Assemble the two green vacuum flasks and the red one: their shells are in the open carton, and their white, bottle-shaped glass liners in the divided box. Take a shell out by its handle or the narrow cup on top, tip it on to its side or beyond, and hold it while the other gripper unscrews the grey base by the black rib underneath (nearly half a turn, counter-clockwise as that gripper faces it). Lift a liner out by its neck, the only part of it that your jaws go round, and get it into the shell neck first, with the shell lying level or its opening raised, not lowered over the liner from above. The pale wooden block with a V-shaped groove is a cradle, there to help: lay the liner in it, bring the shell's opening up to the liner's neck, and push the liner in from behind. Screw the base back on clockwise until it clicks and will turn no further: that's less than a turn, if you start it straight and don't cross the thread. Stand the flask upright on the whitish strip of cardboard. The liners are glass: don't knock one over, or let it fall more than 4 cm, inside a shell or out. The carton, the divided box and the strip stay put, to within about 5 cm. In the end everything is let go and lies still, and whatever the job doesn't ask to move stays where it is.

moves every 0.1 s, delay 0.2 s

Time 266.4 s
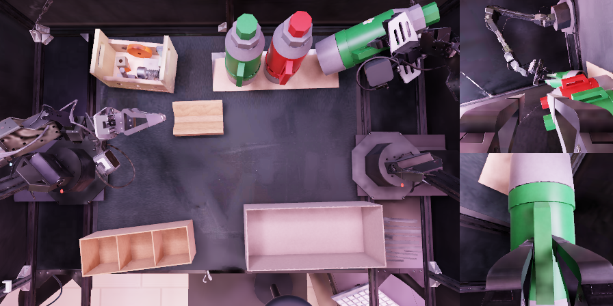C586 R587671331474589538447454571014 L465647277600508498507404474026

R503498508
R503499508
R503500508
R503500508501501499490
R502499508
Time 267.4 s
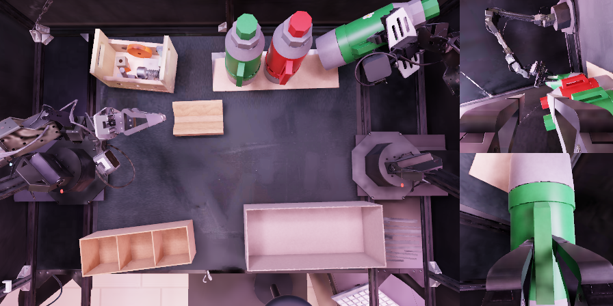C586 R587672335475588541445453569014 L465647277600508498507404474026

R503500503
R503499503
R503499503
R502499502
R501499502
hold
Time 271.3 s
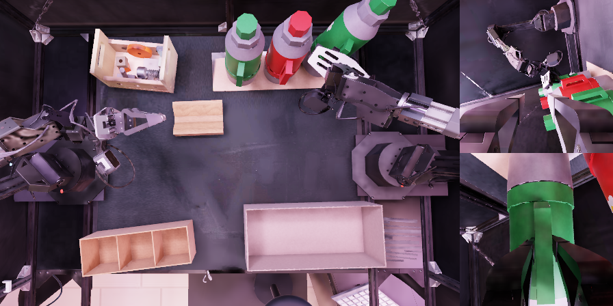C586 R566678327522576562412488546014 L465647277600508498507404474026

R501510488503493491490
R502510489503493492490
R504510489502494493490
R504510489502494493490
R505509490502495493490
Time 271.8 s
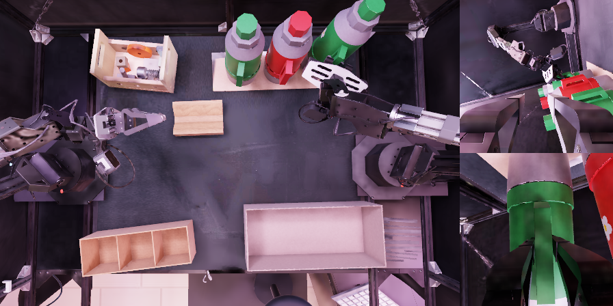C586 R564679324521570568407493536014 L465647277600508498507404474026

R506509491502495493490
R506509492502496493490
R507508493501497494490
R507507493501497495490
R507508493502497495490
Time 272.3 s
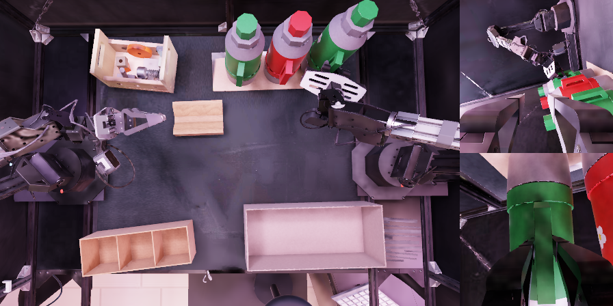C586 R564681322520567572404497529014 L465647277600508498507404474026

R508508493502497495490
R508507493502496494490
R508507493502497494490
R508508493502497495490
R509507493502497495490
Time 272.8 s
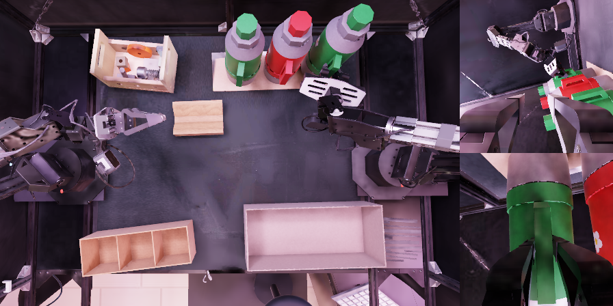C586 R563682320518564575403499524014 L465647277600508498507404474026

R509507494502497494490
R509507494502497495490
R509506494502497495490
R510506495501498495490
R509504497501500496490
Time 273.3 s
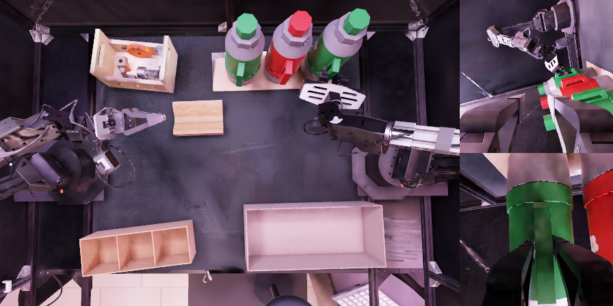C586 R563683318516561577402501519014 L465647277600508498507404474026

R509504497500500496490
R509504497500500497490
R509504497500500497490
R508504498500501497490
R507503499
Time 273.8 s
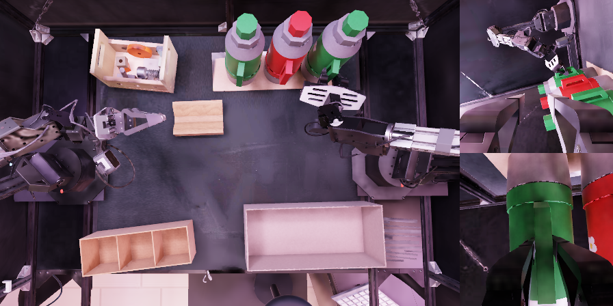C586 R563683318515561578402502518014 L465647277600508498507404474026

R506503499
R505503500
R504503500
R504503500
R504503500
R504503500500501499515
R504503500500501499515
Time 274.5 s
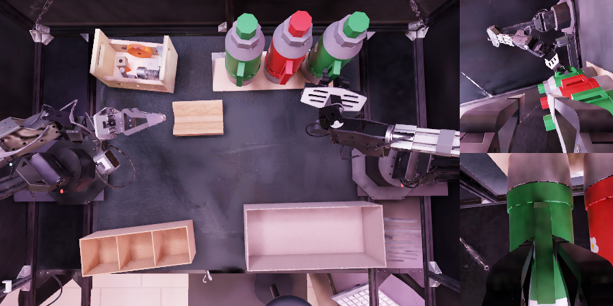C586 R564683318516560578402503518015 L465647277600508498507404474026

R503502500499501499511
hold
R498499501
R497499501
R498498501
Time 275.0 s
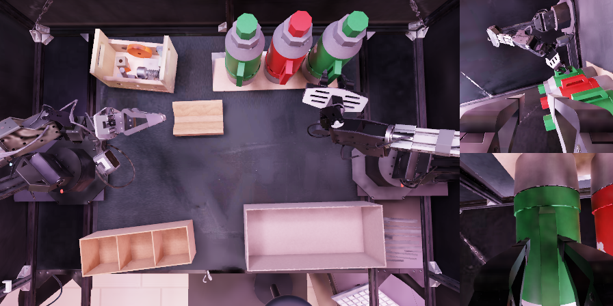C586 R566684317518561577402504520028 L465647277600508498507404474026

R497492495
R495485488
R493472475501499501508
R491462466501499501508
R490461465501499501509
R492465468500499501505
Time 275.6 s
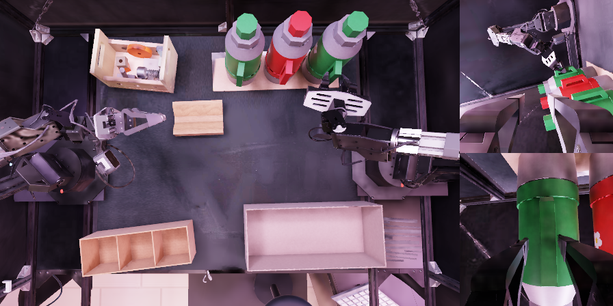C586 R565677311519560577402505520035 L465647277600508498507404474026

R495477479
R496486488
R498493495
R497496497
R496497498
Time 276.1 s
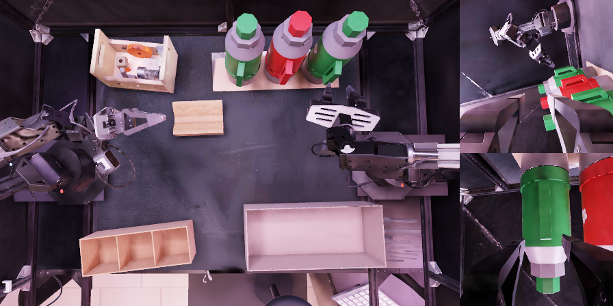C586 R564668303519561577402505520039 L465647277600508498507404474026

R496497498
R496498498
R497498499
R498499499
hold
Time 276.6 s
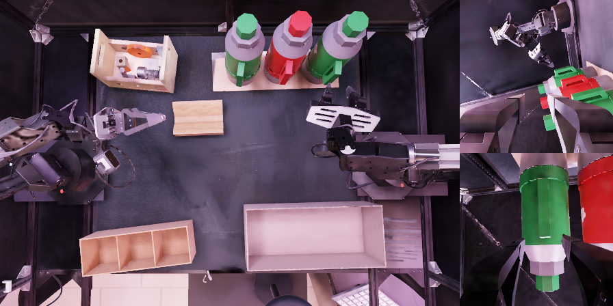C586 R563668302518561577402505519039 L465647277600508498507404474026

hold
hold
hold
hold
hold
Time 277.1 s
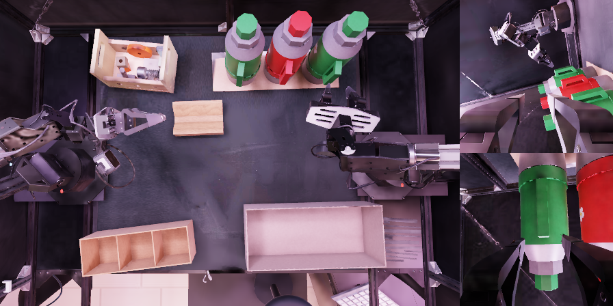C586 R563668302518561577402505519039 L465647277600508498507404474026

hold
hold
hold
hold
hold
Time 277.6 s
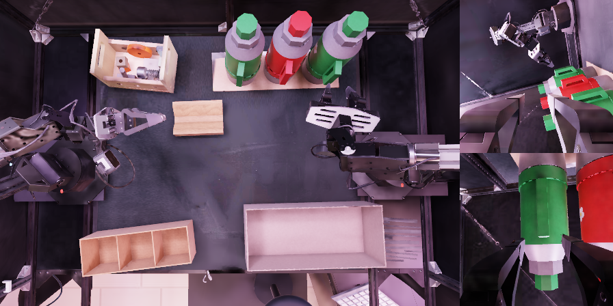C586 R563668302518561577402504519039 L465647277600508498507404474026

hold
hold
hold
hold
hold
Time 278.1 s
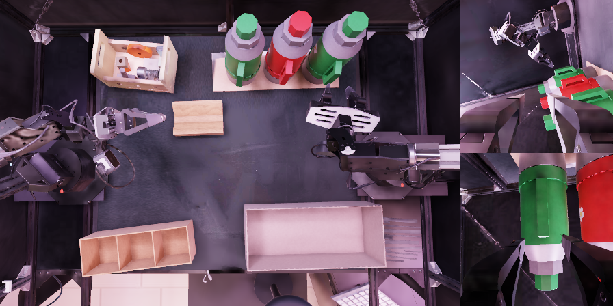C586 R563667302518561577402504519039 L465647277600508498507404474026

done
